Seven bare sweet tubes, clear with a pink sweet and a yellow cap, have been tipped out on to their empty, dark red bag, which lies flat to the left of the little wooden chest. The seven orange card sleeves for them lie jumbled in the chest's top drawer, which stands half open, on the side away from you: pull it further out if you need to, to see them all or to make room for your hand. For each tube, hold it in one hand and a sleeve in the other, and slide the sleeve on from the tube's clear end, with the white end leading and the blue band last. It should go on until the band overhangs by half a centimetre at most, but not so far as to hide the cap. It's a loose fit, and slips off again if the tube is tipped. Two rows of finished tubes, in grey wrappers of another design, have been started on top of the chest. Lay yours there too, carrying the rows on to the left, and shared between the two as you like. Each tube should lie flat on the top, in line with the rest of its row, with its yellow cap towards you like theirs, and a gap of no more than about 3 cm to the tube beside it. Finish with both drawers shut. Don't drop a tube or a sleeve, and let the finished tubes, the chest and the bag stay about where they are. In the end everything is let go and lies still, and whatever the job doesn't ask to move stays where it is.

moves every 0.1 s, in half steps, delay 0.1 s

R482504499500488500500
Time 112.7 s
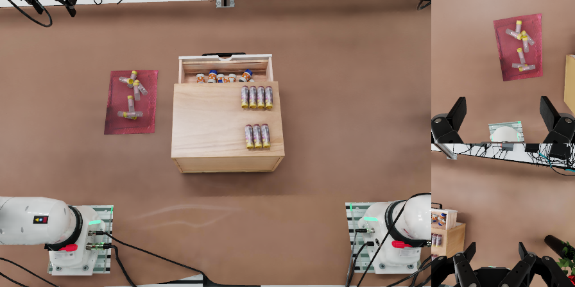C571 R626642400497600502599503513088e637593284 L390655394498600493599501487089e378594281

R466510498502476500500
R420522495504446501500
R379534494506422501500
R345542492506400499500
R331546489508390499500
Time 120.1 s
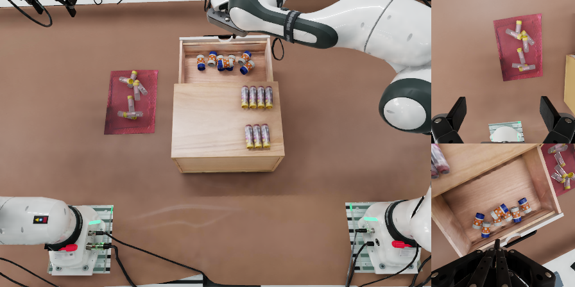C571 R511700412494600508420491559000e599627320 L390655394498600493599501487089e378594282

R493488474489644516500 L503536507497482495500
R493482474487644516540 L507582516494460489500
R494476477487644518540 L514622525491440482500
R494476477487644518540 L517656532486424479460
R496476477487646518533 L516674533482416478460
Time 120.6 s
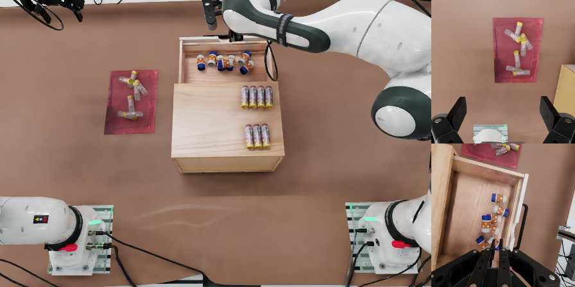C571 R508700409493599508499491600024e596627317 L392669397506599490599496511088e377595286

R496476477487646518521 L516680535478412478460
R496478477487646518509 L518676536475412479469
R496480477485646517500 L518672534473412481483
R496484477484644519500 L520666534470416484494
R498490477483646517500 L523658529470424486500
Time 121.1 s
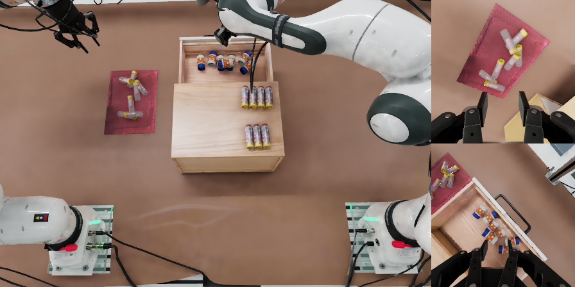C571 R506698406493599509579500561045e594626315 L394704402525595481577492563042e376602300

R500494480481646515500 L528650523472434489500
R502500480481646513500 L532636516477448490500
R502506480480646511500 L535624510483458493500
R502510480480646509500 L533596506491472496500
R499516482480648509500 L535576500494480497500
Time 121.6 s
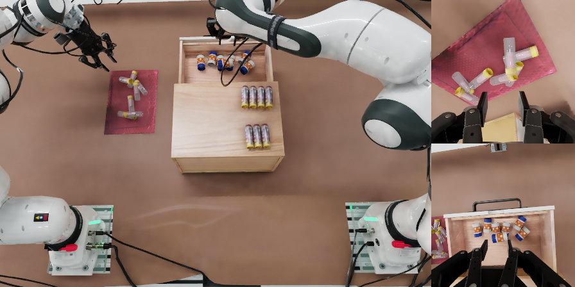C571 R504699403494600507596507474045e591626313 L398733404536590477554500584042e375611314

R497520485480648507500 L533550498498488498500
R496522487483648505500 L529532497500492498500
R496530491485634503500 L523516498500494498500
R495536493487620504500 L516506499500494498500
R494544497489588504500 L514500503500494498500
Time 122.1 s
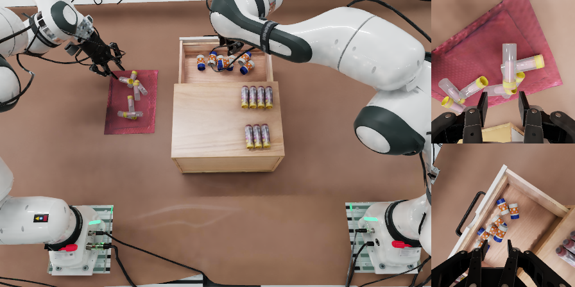C571 R503704400498600502542503409045e588628311 L402740402537590476552501586042e376614318

R498550502491562504500 L512500502502494498500
R499546506495540505500 L511500504502494498500
R498538510497526508500 L512500502502494498500
R498524510499518508500 L512498502500494498500
R501514508499516508500 L510498500
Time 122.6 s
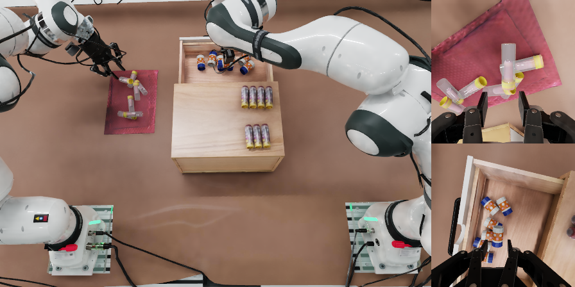C571 R503712399500600500521500402045e586631312 L402741403538590477551501586042e376614318

R501504506499514508500 L506498499
R501500506499514508500
R501498506499512508500
R501498506499512508500
R501498506499512508500 L498496500
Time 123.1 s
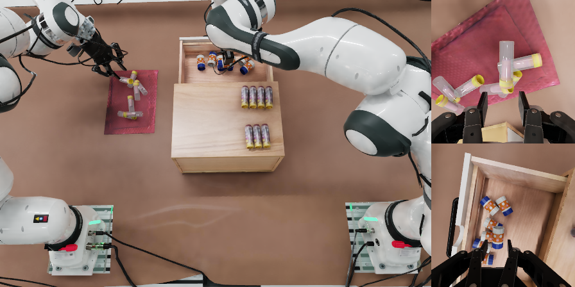C571 R502713399500600500520500402045e586632312 L403741403538590478549501587042e376614318

R503500505499510506500 L498496500
R504500501499506504500 L498496500
R503498494 L498496500
R503494492 L498496500
R504492491
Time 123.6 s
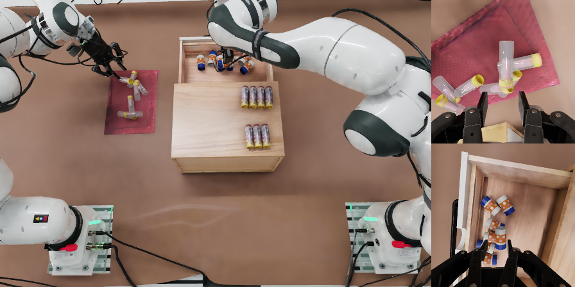C571 R502714400497600500515500401045e586631311 L403740403538590478549500587042e376614318

R503490492
R503492496
hold
hold
R500504500
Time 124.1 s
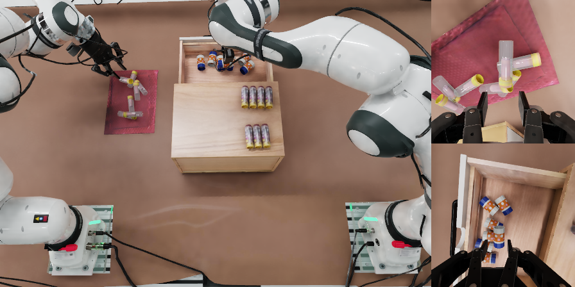C571 R503712400497600499515500401045e587630311 L403740403538590478549500587042e376614318

R500504500
hold
hold
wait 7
R498512502500502500500 L505510495500500500494
R496522499 L509518494500500500494
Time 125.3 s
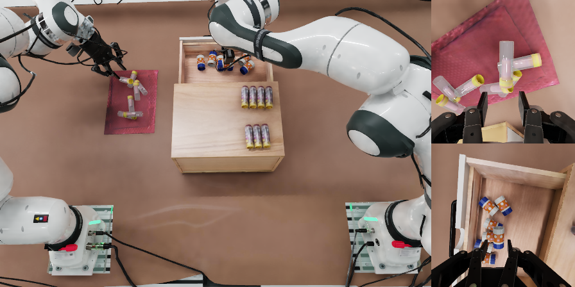C571 R503713399497600499515500401045e586630311 L403740403538590478549500587042e376614318

R496536499 L514532490500500500494
R496548499 L520540493
R496550501 L525548496
R496548501 L528554501
R495540503 L530554503
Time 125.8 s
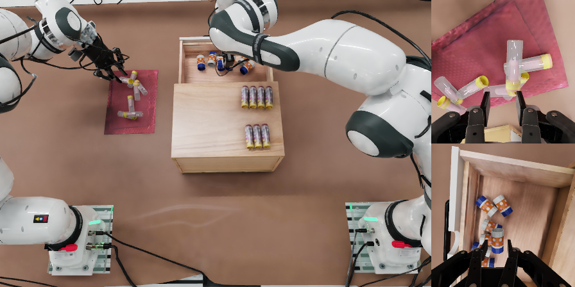C571 R503719399497600499515500401045e586630311 L405745399538589477549502587036e376614318

R493530503 L527552507
R493522503 L523544508
R493516503 L520538512
R496512501 L516528513
R496510501 L514524513
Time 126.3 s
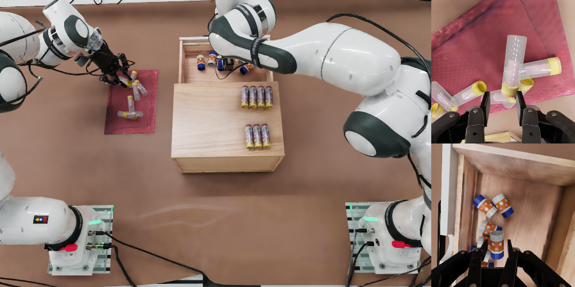C571 R503722399497600499515500401045e586631311 L407750398538589476548503587036e377616320

R496510501 L514520513
R496510501 L514518513
R496510501500502502460 L514516513504502499464
R496508501500502502460 L514516515504502499464
R496506501500502500460 L510516512504502499465
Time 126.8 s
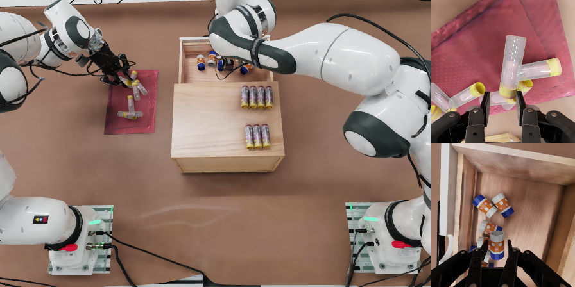C571 R503722399497600499515500401030e585632311 L408751399538590477548502588021e378616320

R498504502500502500470 L506514509502502498479
R498494502500502500471 L502504509502502498479
R498486502500502500471 L500496510502502498479
R500454502500502500472 L491468515
R502422502 L482440519
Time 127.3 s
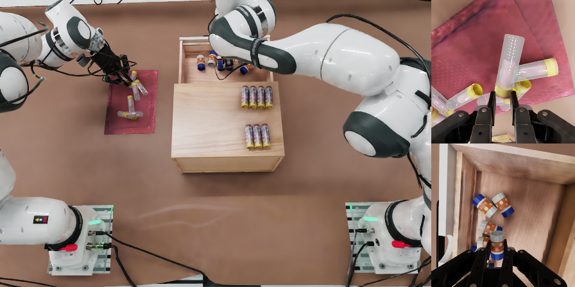C571 R502722399496600500514500401028e586631311 L408751399538590478549501587021e377616319

R505394497502482500490 L482400511501504496490
R510374490504462501490 L485364495499508494490
R516390481508422501490 L513348450501522482490
R522414471514390503490 L541346410503534472490
R527438466518368501490 L570356375507544463490
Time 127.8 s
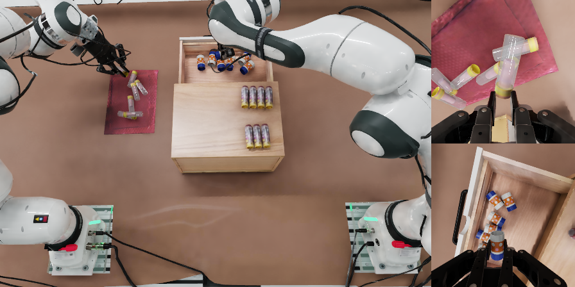C571 R499706398491600502543505410028e588626309 L410733399543587477556494582021e377610313

R535456464522360500490 L584368353510546459490
R537460462527356497490 L588376343512546455490
R538458460529356497490 L586378341514546456490
R538454458534356494490 L588382343516544456490
R538452458536356494490 L591386350518540457490
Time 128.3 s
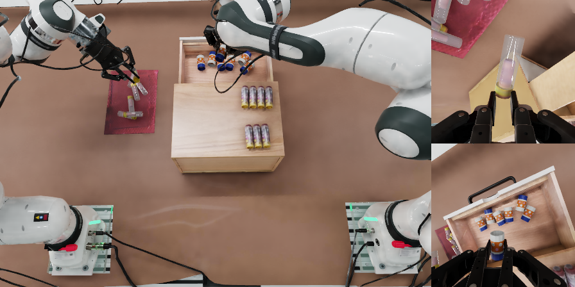C571 R500700393484599506597517480028e595617305 L431711376560573468573468561021e378599296

R538452458538356493490 L599396358520536457490
R538454458540356491490 L607406363522534459490
R541458457545358488490 L616420369521532461490
R541460453551358489490 L623428374521530463490
R543466443557360488490 L630438380519526465490
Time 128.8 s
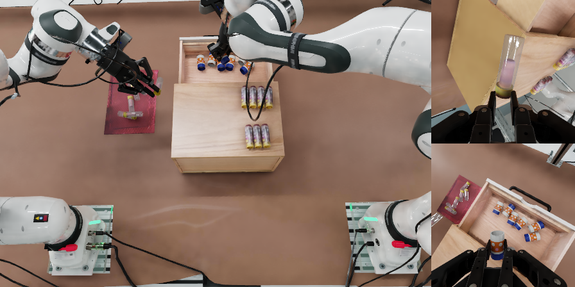C571 R500694386476596512573510568028e604607299 L455695354572559462570439538021e381594280

R545472433561360489490 L635444385519524465490
R551478420570364486490 L633450394520522467490
R555484410577366488490 L632456402522520469490
R557490401584372485490 L616468424519516475490
R561494391590376484490 L601476439516512481490
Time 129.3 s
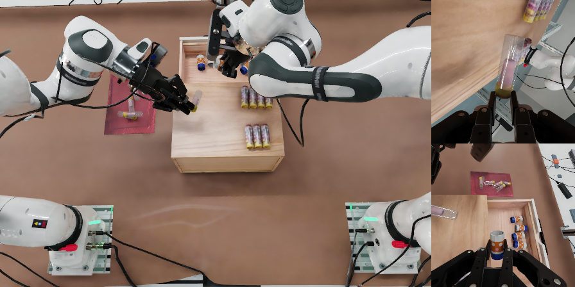C571 R501691374461588525495471596028e614598288 L483686335578545457557421521021e385592273

R560496397584394483490 L578490465510506488490
R556498405578410484490 L562500485507504493490
R550494428564434485490 L545506498
R540492446551450487490 L538508505
R532488469537466488490 L529502509
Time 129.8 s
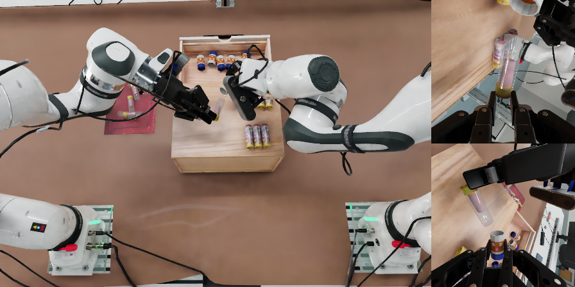C571 R505693358448577537448437557028e623593277 L495687330579544458554417515021e387593273

R526484482524480492490 L521498508
R520482491515490495490 L515494507
R515480495511494496490 L511492504
R515480495509496498490 L509492504
R515480495509498498490 L510492502
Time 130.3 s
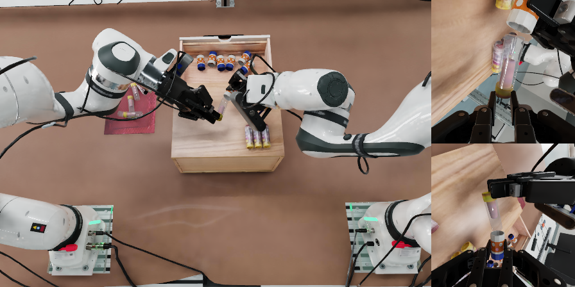C571 R507694356446575539443434549028e624593275 L497688331579544458554417516021e388593275

R515482495509498498490 L508492501
R515484497507498497490 L506496501
R514490499
R509494498
R504500499
